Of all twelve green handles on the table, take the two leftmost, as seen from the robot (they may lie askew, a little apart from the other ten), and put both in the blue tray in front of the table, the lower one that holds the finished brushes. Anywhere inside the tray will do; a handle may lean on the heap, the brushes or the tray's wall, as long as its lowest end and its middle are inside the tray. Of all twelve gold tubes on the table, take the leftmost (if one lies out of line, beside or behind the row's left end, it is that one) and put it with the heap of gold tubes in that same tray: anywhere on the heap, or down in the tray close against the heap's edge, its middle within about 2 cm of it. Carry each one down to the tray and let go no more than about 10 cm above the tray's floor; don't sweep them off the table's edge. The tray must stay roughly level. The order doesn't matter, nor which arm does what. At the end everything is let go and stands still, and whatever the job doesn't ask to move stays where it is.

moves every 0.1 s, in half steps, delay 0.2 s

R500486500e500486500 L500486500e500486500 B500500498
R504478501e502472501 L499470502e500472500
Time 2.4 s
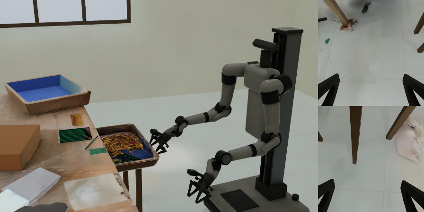C520 R490760766429568485464483592089e602704798 L541760637438569462467520592089e646704689

R504466501e502460501 L500458500e500460500
R504462501e502456501 L498454499e500456500
R504460501e502456501 L498454499e500456500
R504460501e502456501 L498454499e500456500
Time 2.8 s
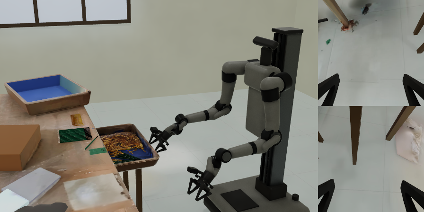C520 R490756766429568485464483592089e602700798 L541756637438569462467520592089e646700689

R502460501e500456500 L500454500e500456500
R502460501e500456500 L500454500e500456500
R502460501e502456501 L500454500e500456500
R502460501e502456501 L500454500e500456500
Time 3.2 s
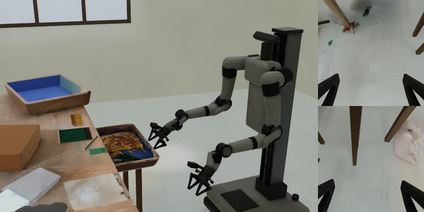C520 R490749766429568485464483592089e602693798 L541749637438569462467520592089e646693689

R502458501e502456501 L498454499e500456500
R502458501e502456501 L500456500e500456500
R502458501e502456501 L500454500e500454500
R502460501e502456501 L500454500e500454500
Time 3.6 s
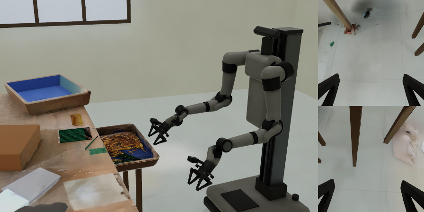C520 R490742766429568485464483592089e602686798 L541742637438569462467520592089e646686689

R502458501e502456501 L498454499e500454500
R502458501e502456501 L498454499e500456500
R502458501e502456501 L499454502e500456500
R502460501e502456501 L500454500e500456500
